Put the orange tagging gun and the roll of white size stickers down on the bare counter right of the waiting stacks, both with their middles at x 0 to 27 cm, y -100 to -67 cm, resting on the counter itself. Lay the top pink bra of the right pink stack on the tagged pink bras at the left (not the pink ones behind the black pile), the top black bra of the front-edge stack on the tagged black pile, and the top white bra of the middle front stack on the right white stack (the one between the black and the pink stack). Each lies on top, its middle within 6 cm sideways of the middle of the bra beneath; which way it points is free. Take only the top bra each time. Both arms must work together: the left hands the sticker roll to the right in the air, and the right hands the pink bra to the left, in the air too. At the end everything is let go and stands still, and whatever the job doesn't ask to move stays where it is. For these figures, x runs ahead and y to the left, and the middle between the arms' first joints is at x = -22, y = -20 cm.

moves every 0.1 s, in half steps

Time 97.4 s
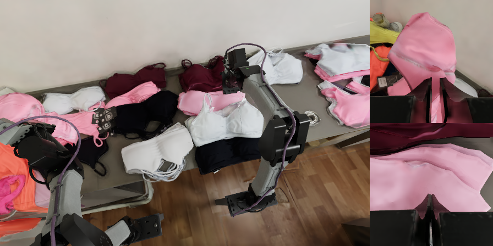C565 R544669373493586551599501513000 L363627315422487561561469572009

L464560497505510470491
L455566491506508466491
L458568494508510465491
L460564495508510467491
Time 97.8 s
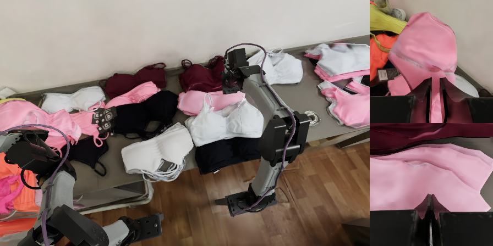C565 R544669373493586551599501513000 L355633312421493561558459571009

L456572494509508463491
L458574494509510461491
L462570495509510463491
L463578493509508461491
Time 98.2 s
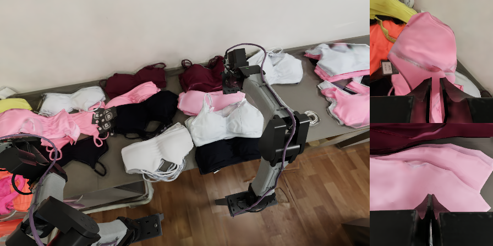C565 R544669373493586551599501513000 L346643309421502561551448568009

L462582495510508459491
L475566500508508465491
L476572496509508463491
L478574497511508462491
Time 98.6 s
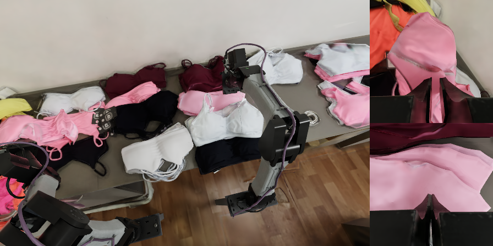C565 R544669373493586551599501513000 L338653306422510562543436564009

L484562500507506469491
L486568497506504466491
L490564500508506467491
L484560498508504467491
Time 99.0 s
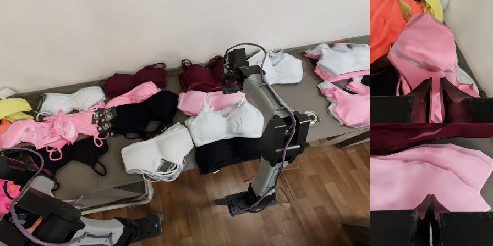C565 R544669373493586551599501513000 L334660305424517563535429561009

L491554496505504472491
L497550497504504474491
L500544502504504476491
L498544501504504476491
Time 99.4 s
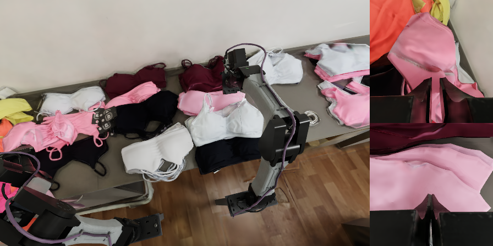C565 R544669373493586551599501513000 L332664304426520564530425559009

L498544500503502478491
L499542498503502478491
L500540500503502480491
L498538500501502480491
